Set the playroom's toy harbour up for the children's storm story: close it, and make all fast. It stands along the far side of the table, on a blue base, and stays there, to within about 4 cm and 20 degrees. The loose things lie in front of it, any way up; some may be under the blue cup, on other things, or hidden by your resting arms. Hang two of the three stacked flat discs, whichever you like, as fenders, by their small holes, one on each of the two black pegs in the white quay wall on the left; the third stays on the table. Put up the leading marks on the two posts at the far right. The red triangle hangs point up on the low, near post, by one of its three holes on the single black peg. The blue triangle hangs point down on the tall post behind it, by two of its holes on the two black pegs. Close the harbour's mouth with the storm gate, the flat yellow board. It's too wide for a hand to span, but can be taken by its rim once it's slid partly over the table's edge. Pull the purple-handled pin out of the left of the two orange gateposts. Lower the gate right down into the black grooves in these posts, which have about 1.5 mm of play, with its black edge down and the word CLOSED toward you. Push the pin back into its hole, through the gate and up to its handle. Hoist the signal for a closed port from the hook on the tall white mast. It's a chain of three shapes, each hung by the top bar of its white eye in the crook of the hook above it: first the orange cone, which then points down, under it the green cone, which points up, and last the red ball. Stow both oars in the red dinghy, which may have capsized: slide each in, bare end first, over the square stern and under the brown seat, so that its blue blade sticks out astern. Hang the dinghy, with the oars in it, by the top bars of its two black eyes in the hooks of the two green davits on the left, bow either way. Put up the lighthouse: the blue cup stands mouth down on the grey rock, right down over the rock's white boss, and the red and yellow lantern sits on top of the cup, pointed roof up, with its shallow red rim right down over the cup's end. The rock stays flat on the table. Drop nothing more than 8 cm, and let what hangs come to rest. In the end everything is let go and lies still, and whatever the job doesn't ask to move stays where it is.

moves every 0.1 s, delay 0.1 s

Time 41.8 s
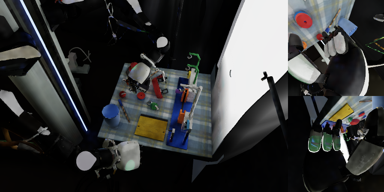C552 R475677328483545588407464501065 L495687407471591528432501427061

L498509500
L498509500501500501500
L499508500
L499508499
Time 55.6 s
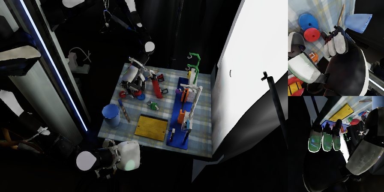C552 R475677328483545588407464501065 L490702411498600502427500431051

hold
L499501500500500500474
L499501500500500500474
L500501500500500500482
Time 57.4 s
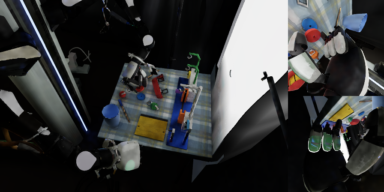C552 R475677328483545588407464501065 L496692412516599502426513434041

L532483507500502481490
L533485508500502481490
L534485507500502481490
L534487507501502481490
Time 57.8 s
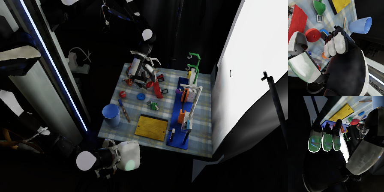C552 R475677328483545588407464501065 L509687415541591501430533437041

L535486506501502480490
L537488506502502481490
L539490506503502481490
L540491504505502481490
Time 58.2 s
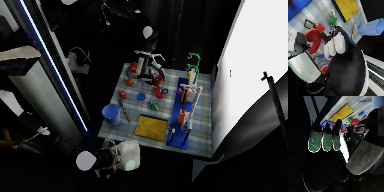C552 R475677328483545588407464501065 L520683416561579501437550440041

L539491502505502482490
L524494498503501489490
L524496497504501489490
L528497497506502486490
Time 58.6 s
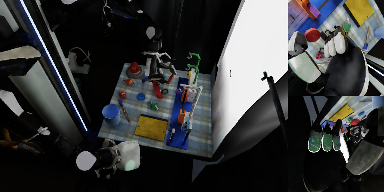C552 R475677328483545588407464501065 L533681418576564505448566445041

L522497496504502490490
L518503496503501490490
L517507497504501489490
L513508496504502490490
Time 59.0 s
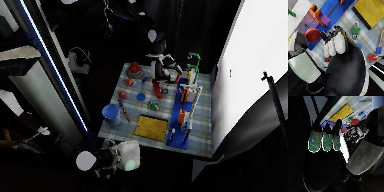C552 R475677328483545588407464501065 L542680417586551507458576450041

L509510497503501493490
L507510496502501494490
L506509497502501494490
L504506498501500497490
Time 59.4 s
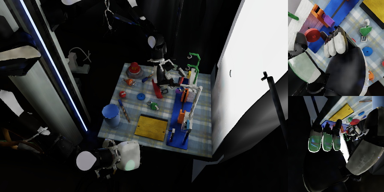C552 R475677328483545588407464501065 L545684416591542507466582454041

L504504498
L505505498
L506506499
L505506498
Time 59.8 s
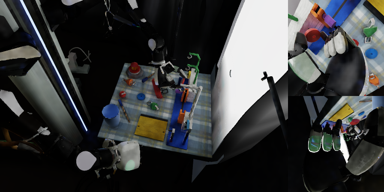C552 R475677328483545588407464501065 L547686416592540507468583455041

L504504498
L502502499
hold
hold
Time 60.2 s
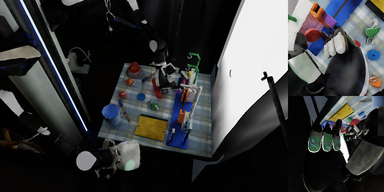C552 R475677328483545588407464501065 L548687415591540507467583455041

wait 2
L503501499
L505502498
L506503497
L506503497
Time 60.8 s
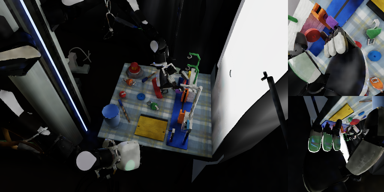C552 R475677328483545588407464501065 L550687415592539507468583455041

L507503497
L507503498
L505502498
L505501498
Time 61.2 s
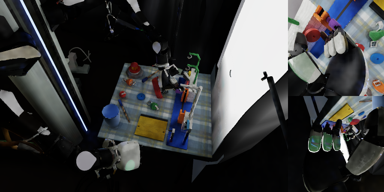C552 R475677328483545588407464501065 L552688414592539507468583455041

L507502498
L500500500
L500500500
hold
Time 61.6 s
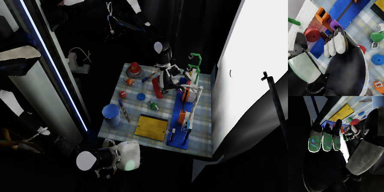C552 R475677328483545588407464501065 L553688414591540508468583454041

hold
hold
hold
L503501500
L506502499500501499490
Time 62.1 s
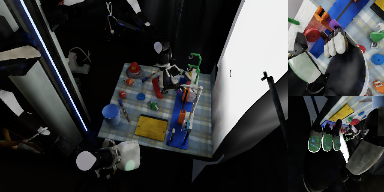C552 R475677328483545588407464501065 L553688414591540507467583455041

L500500500500500500490
L500500500500500500490
hold
hold
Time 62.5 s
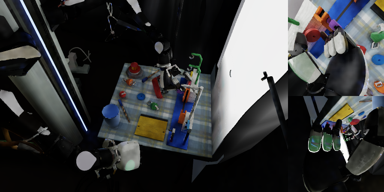C552 R475677328483545588407464501065 L554688414592540507467583455041

hold
hold
L503501500
L505502500500499500490
L505502500
